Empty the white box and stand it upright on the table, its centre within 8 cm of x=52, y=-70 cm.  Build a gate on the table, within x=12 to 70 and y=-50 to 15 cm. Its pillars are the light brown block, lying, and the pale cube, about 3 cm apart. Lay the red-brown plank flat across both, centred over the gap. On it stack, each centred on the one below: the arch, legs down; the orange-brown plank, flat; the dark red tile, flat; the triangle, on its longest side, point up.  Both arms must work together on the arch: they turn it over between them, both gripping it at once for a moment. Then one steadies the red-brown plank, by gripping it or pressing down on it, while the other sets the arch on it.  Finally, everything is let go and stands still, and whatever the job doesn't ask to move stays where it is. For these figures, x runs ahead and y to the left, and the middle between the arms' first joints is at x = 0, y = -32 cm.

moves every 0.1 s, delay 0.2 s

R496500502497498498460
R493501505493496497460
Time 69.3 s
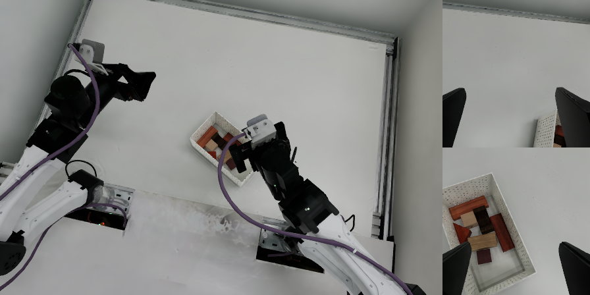C574 R521694314468544584590487542086 L451675354549516585584465458086

R484500511487492494466
R474494517484489493493
R469497521482487493500
R467506520482486493500
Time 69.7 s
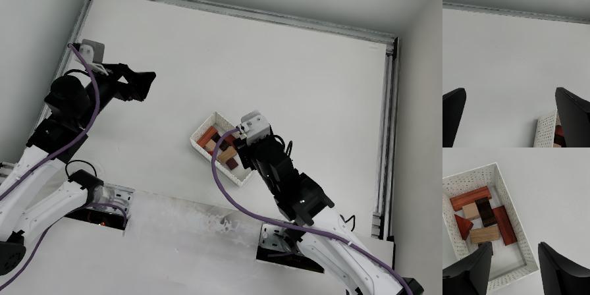C574 R518696316467556576587487548041 L451675354549516585584465458086

R478507511487489495500
R482513509489490496500
R484517508490491496500
R482521513489491496500
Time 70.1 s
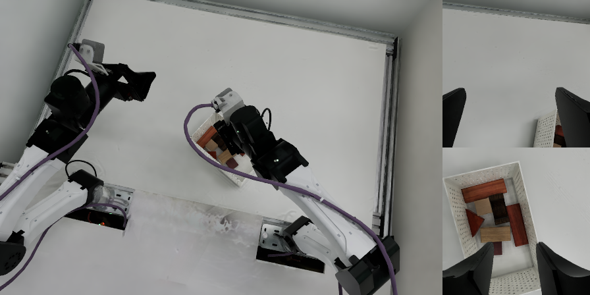C574 R509703321465573559580490559041 L451675354549516585584465458086

R485514512492493498500
R490512509493493498500
R493507507495493499500
R493507508495493499500
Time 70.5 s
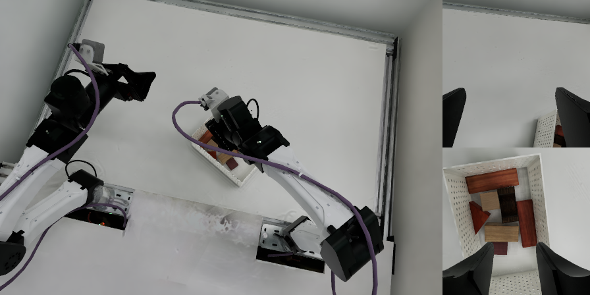C574 R506712323466581548576493565041 L451675354549516585584465458086

R494508507495494499500
R495506506495495499500
R495501506497496500500
R495498507497496501500
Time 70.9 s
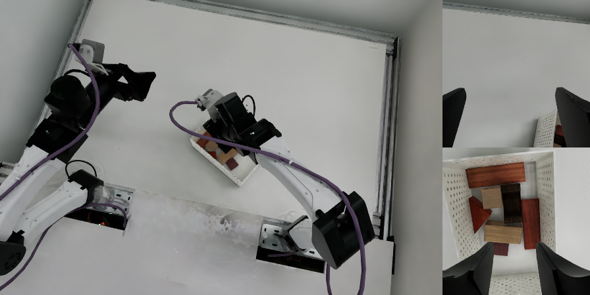C574 R505718323467586540572496570041 L451675354549516585584465458086

R496498506497496500500
R497499506497496500500
R497500505497496500500
R497498504497497500500
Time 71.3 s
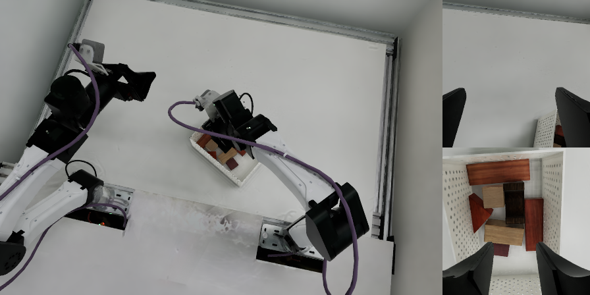C574 R504721323467588534569498572041 L451675354549516585584465458086

R497495505
R497492506
R497490506
R497490506
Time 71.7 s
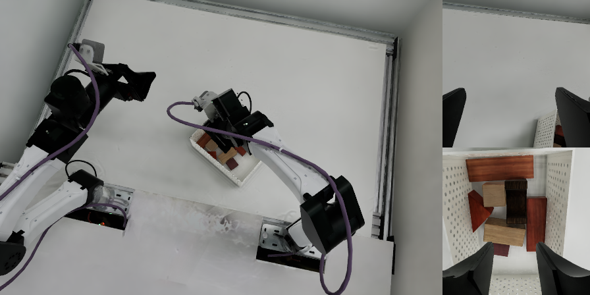C574 R505723323468590530568500574041 L451675354549516585584465458086

R497490506
R498492505
R499496502
hold
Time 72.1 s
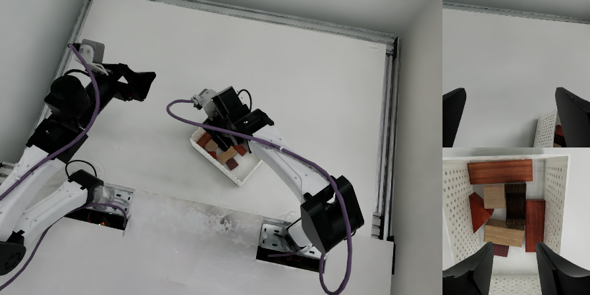C574 R504721325466589531567500574041 L451675354549516585584465458086

hold
hold
hold
hold
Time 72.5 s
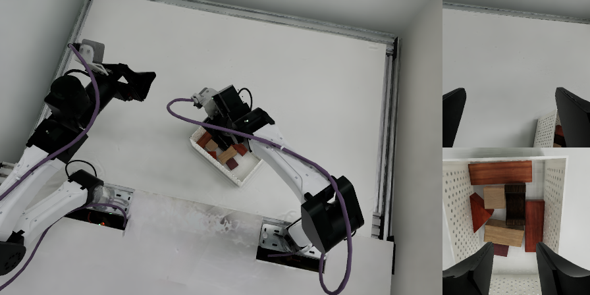C574 R504721324466589530567500574041 L451675354549516585584465458086

R500510501
R500520501
R500530501
R501535499
R502535498
R501528500
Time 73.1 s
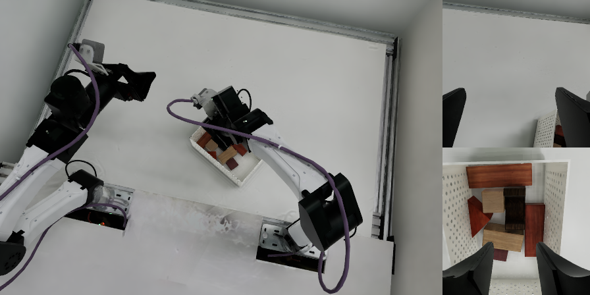C574 R504726324467590530567501574041 L451675354549516585584465458086

R500521502
R500519502502499501500
R501518500
R502518498
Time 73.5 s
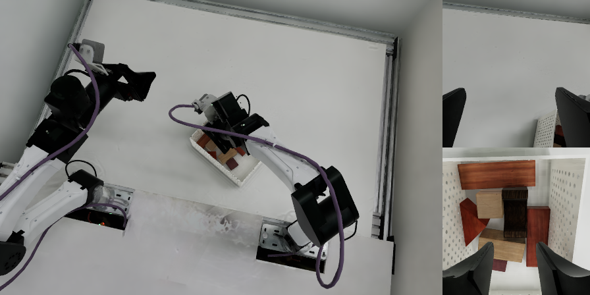C574 R504731325467589530567500574041 L451675354549516585584465458086

R502518497
R502518498
R502518498
R503515497
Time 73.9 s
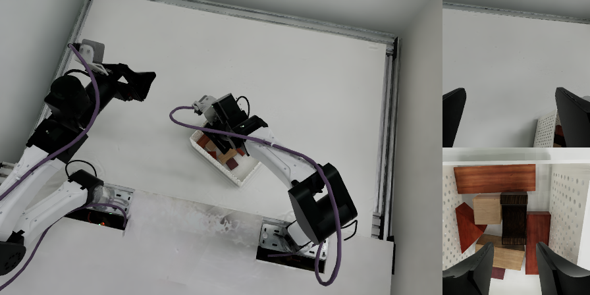C574 R503735325466589530566500575041 L451675354549516585584465458086

R503512496
R503509496
R503509496
R504509495
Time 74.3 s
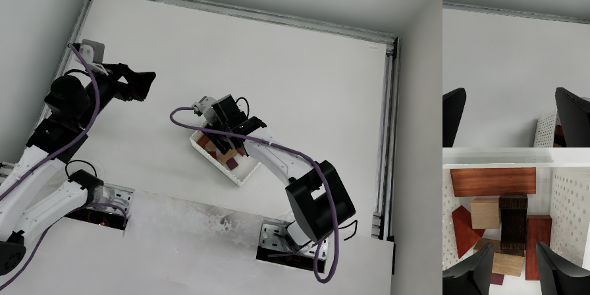C574 R503736326466589530566500575041 L451675354549516585584465458086

R504509495
R503507496
R501503499
hold
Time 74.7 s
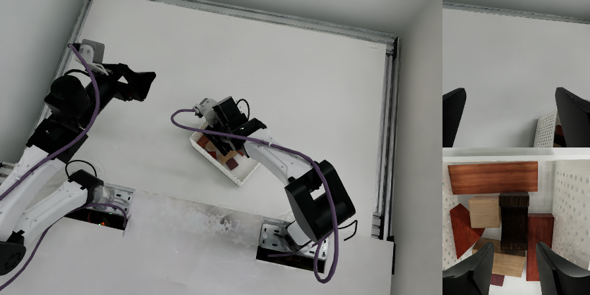C574 R504738324466589530566500575041 L451675354549516585584465458086

hold
hold
hold
hold
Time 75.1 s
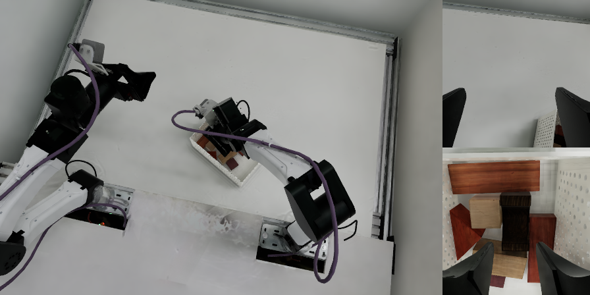C574 R504739324466589530566500575041 L451675354549516585584465458086

R501503500
R501506500
R501507500
R501508501
R501510501
R501512501
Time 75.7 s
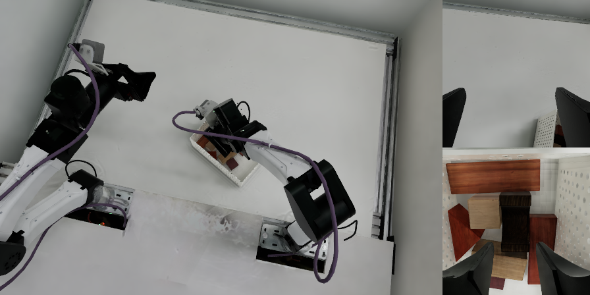C574 R504740324465589530566500575041 L451675354549516585584465458086

R501511500
R500507501
R500504501
R500502501
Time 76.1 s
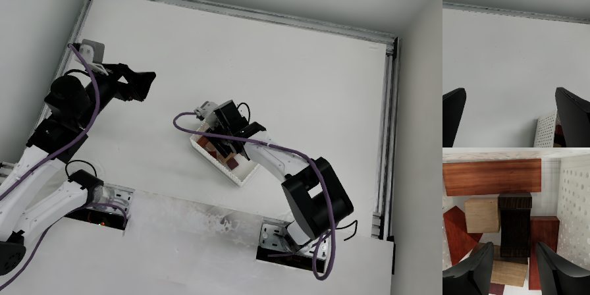C574 R504742324465589530566500575041 L451675354549516585584465458086

R500503500
R500503500
R500502500
hold
hold
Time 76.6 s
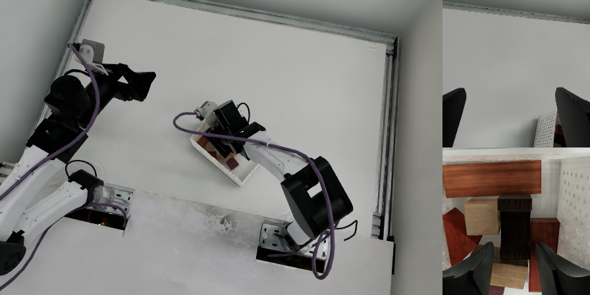C574 R504742324465589530566500575041 L451675354549516585584465458086

hold
hold
R501500500500500500472
R501500500500500500472
R501500500500500500481
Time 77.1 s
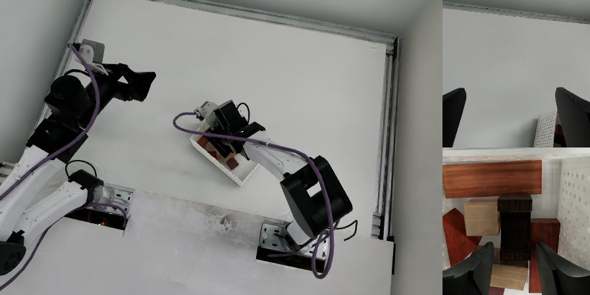C574 R504743325465589530566500575033 L451675354549516585584465458086

R501500500500500500485
R501500500500500500485
R501500500500500500486
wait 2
R501488500
R500477499
R500454499
R500431500
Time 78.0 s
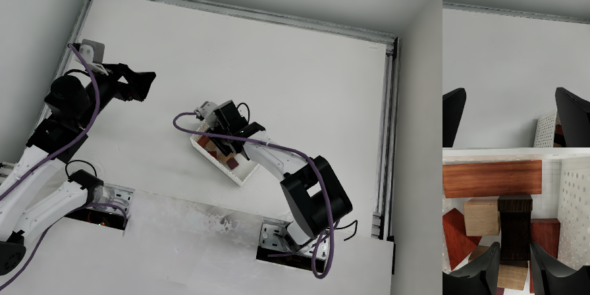C574 R504743324466589530566500575029 L451675354549516585584465458086

R498411504
R498428502503501502490
R502434495
R505443490497501498490
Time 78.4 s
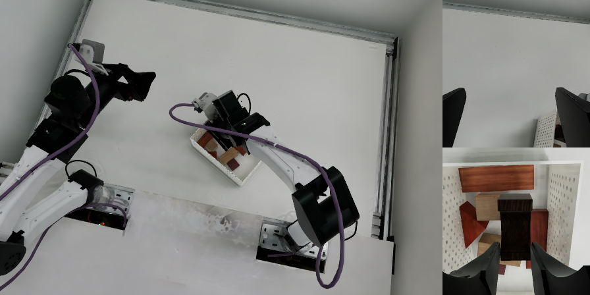C574 R503727326465588532566500575029 L451675354549516585584465458086

R504436493497501498490
R494446507499508500490
R489466515498514500490
R484488523496519499490
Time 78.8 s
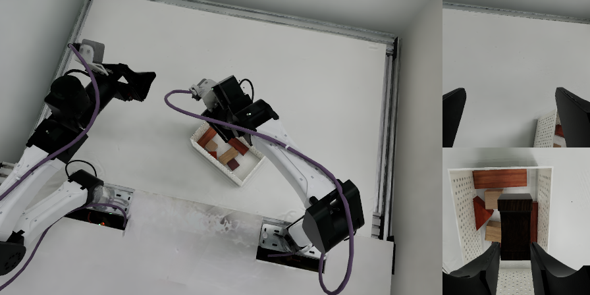C574 R503709327465588533567499575029 L451675354549516585584465458086

R480501529495521498490
R477500533497521499490
R480494523499516501490
R479496522501516502490
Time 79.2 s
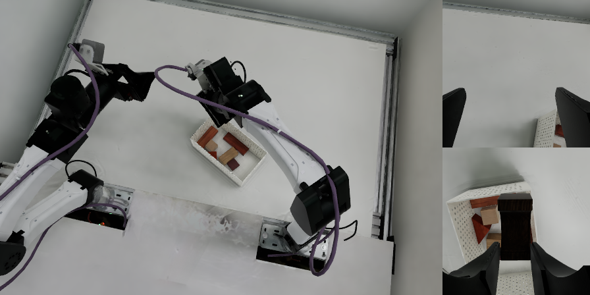C574 R499708338473589535579499562029 L451675354549516585584465458086

R479502522501516502490
R474508529501517502490
R476508525501515502490
R477511524501515502490
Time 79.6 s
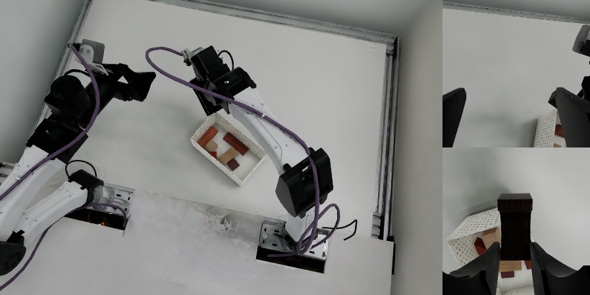C574 R495710345477590538585499552029 L451675354549516585584465458086

R477511525502515502490
R474512530504516503490
R477510524504514502490
R480516519503515502490
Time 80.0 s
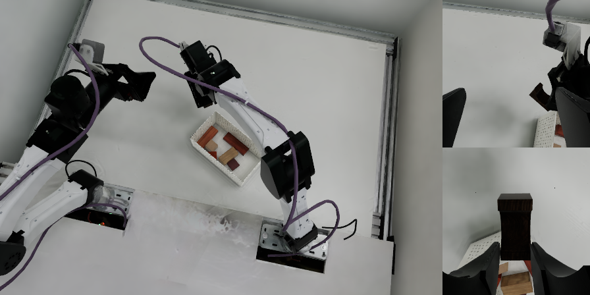C574 R489718354484590540592499539029 L451675354549516585584465458086

R481516517504515503490
R480516518505515503490
R481513516506513503490
R483510513506510503490
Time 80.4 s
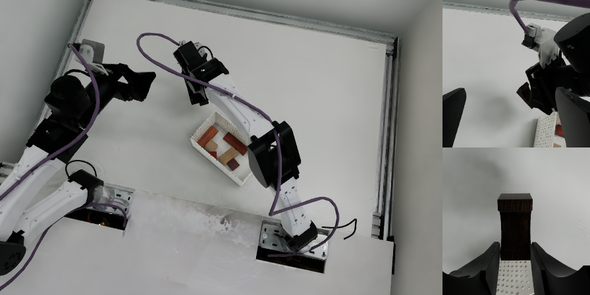C574 R487729358491591539596498528029 L451675354549516585584465458086

R484504510506507504490
R486502508506505504490
R488505504505504503490
R491509501503503501490
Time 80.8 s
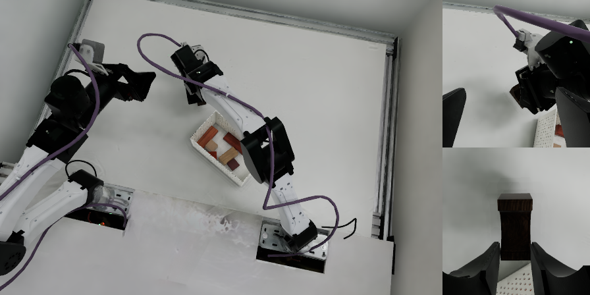C574 R485733361492590542598499521029 L451675354549516585584465458086

R492509499502503501490
R491507500502502501490
R491505500502502501490
R492506499
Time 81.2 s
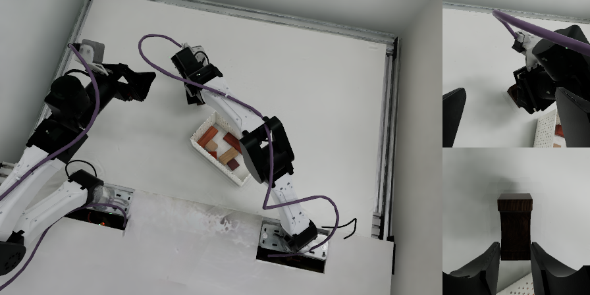C574 R485736361492590543598499520029 L451675354549516585584465458086

R492507499
R492506498
R492503498
R492501499
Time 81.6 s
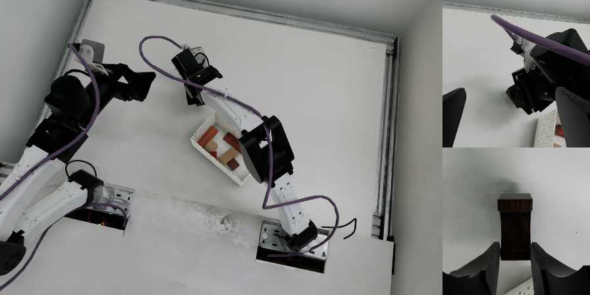C574 R485738362492590543598499520029 L451675354549516585584465458086

R492500498
R493500498
R493500498
R493500498
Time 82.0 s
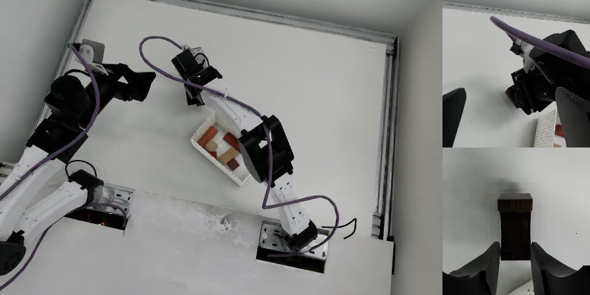C574 R485738362492590544598499520029 L451675354549516585584465458086

R495501498
R498500500
hold
R501499502
